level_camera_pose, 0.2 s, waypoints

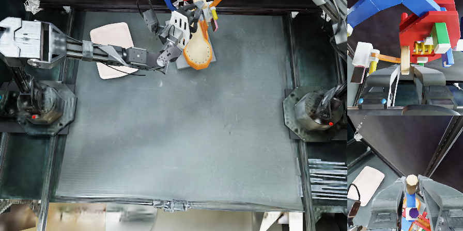R 44 507 603, -59 53 61, 70 -3 71, 17. L 84 671 528, 52 1 86, 0 -100 1, 14. Camera 937, 1 96 28, 100 -1 0
R511627401441553561570497571017 L521668382552501586500400501014

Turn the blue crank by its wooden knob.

R515627403441554560570497571000 L521668382552501586500400501000
